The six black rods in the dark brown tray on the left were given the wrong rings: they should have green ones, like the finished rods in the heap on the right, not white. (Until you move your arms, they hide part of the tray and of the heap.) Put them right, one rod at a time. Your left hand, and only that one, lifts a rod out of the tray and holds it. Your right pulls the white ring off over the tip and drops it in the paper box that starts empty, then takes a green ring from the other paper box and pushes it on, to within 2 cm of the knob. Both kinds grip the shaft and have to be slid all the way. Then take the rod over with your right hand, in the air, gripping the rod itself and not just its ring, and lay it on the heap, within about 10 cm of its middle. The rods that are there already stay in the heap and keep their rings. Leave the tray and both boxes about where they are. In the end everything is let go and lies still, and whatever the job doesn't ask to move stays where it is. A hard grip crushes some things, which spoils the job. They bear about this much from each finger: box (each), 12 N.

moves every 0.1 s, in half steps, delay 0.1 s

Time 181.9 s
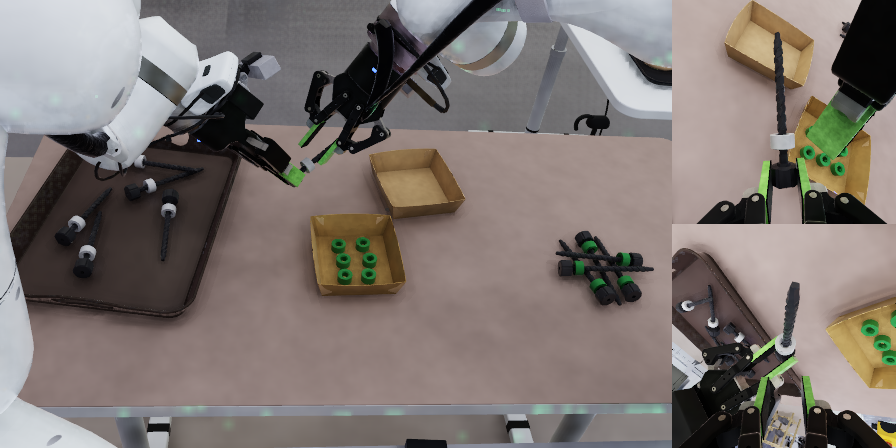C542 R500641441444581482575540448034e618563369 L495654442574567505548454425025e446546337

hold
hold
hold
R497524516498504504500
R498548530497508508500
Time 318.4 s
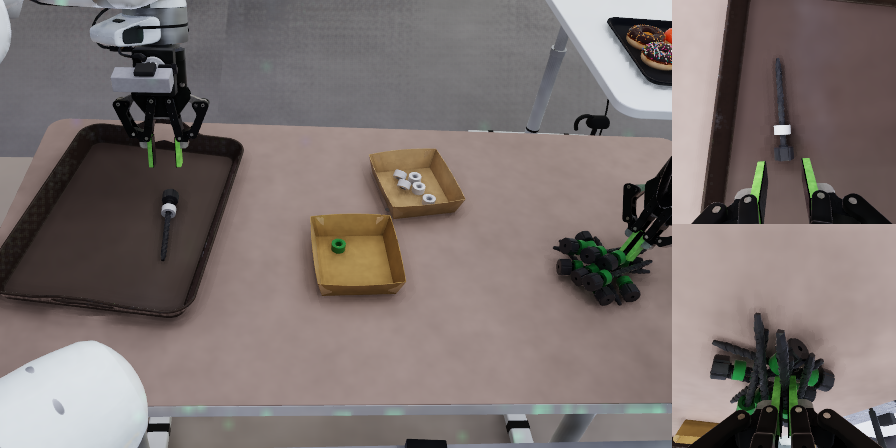C542 R621668425458586472556500417008e648546341 L446656448504594465400501491035e417563359

hold
hold
hold
hold
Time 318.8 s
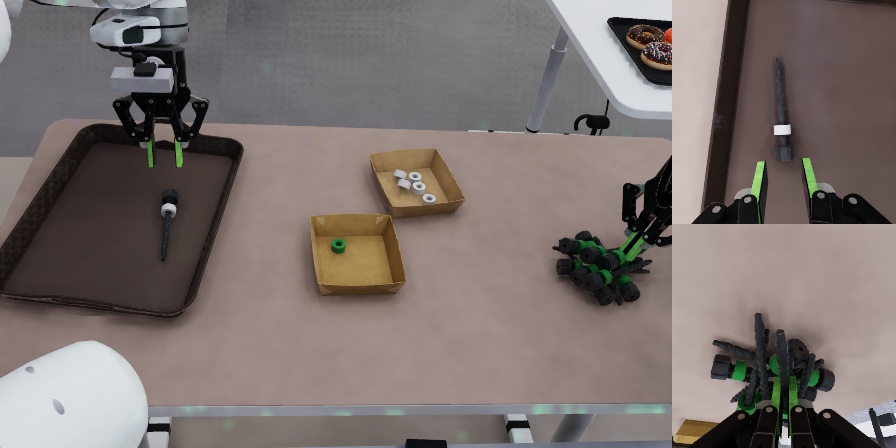C542 R621668425458586472557500418008e648546342 L446656448504594465400501491035e417563359

hold
hold
hold
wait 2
R500500500500500502514 L500528498
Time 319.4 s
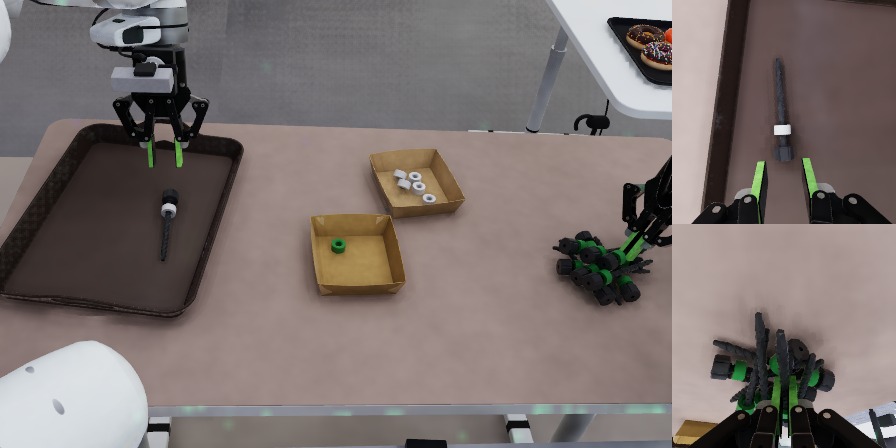C542 R621668425459587472557500418008e648546341 L446656448504594465400501491035e417563359

R500500500500500502511 L502558496
R500488500500500502511 L502574496
R498474500 L500566496e467528514
R494452502 L498540498e467526510
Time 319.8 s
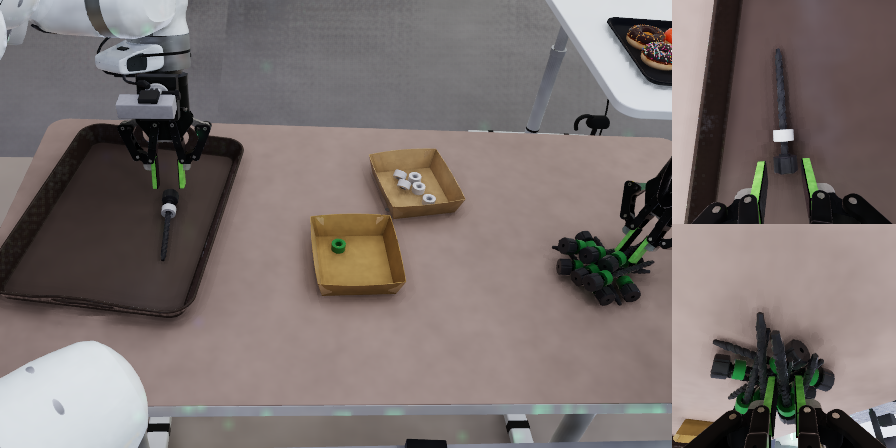C542 R621666425458586472557501418019e649545341 L446667448504594465400501491035e414566361

R492442501 L500530496
R476454502500498500515 L498518498
R464472503502496502515 L502510496
R451486506504496502513 L500504498502500502465e478516500
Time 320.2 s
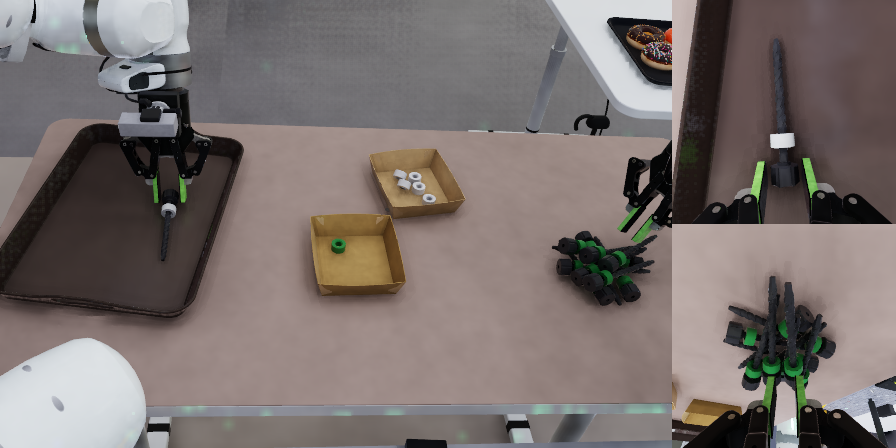C542 R618657425458586472557502418025e651545336 L446673447504594465400501491035e410570363

R449486510504496504500 L498504498502500502465e472520502
R449484510504496504500 L498500498500500500468
R449486510504496504500 L496498498498500500475
R449486510 L498470498498500502475
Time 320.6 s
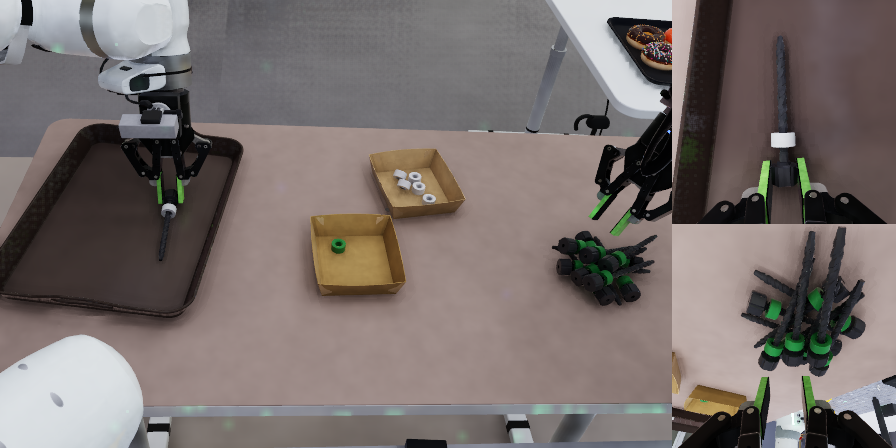C542 R607654426456586473560506420034e650545336 L446673447504594466400501491026e406572362

R447488510504498502500 L500444498498500502475e495492490
R447488512504496504500 L508432495500490500490e491488483
R449488510504496504500 L512444495500480498490
R449490510504496504500 L521470492500472494490
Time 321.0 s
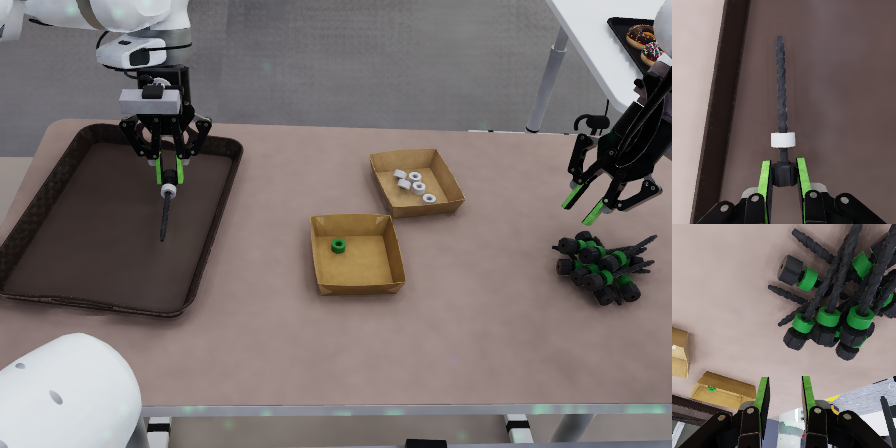C542 R596651428455586475562509422034e648545337 L447662448505594467401500486026e406570360

R447490512504496502500 L527478492500466496490
R447492510504496502500 L531488492503464492490
R447494512504496504500 L529494492503464490490
R447494510504496504500 L527502492503464488490
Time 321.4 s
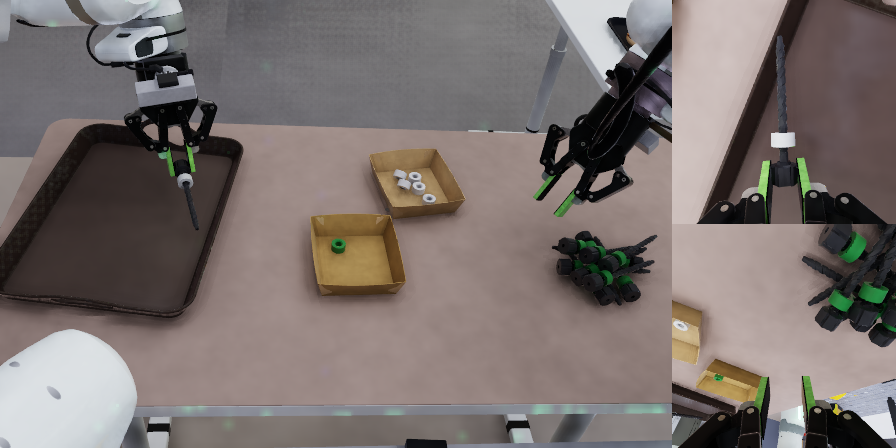C542 R585649429454586476565513425034e645545339 L453658447517594471408505462026e404567356

R447496510504496504500 L529502490503466488490
R445496512 L533500492503464488490
R447496512504496504500 L529498492503464488490
R447494512504496504500 L529498492501464486490
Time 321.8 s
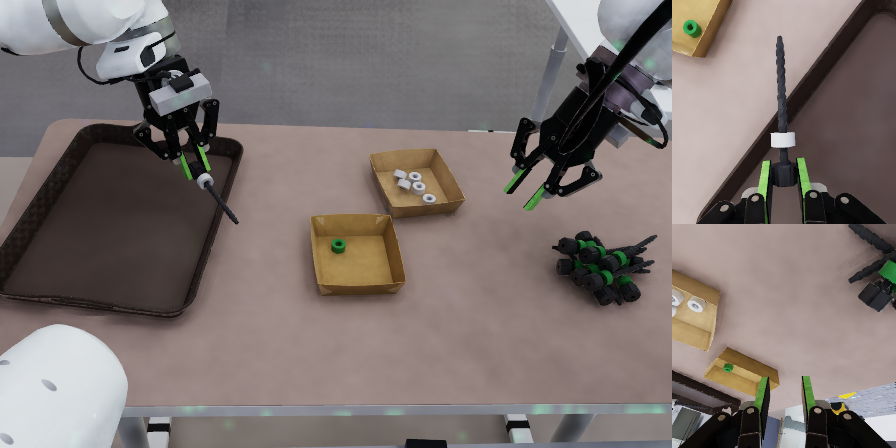C542 R576648430453585477566516426034e642546340 L458658447531593478420513442026e402565350

R445494510504496504500 L529500492499464486490
R445496510504496502500 L529500492497464488490
R445496512504496504500 L531498492497464488490
R447496512504496504500 L531496492495464488490
